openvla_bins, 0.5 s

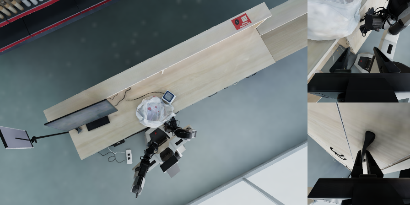R 203 139 1628, -3 -81 58, -25 -56 -79, 10. L 16 354 1422, 40 -62 68, 86 51 -4, 61. Camera 1548, 0 -9 -100

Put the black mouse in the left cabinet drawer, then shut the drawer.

133 136 127 129 130 127 63 128 128 128 128 128 128 145
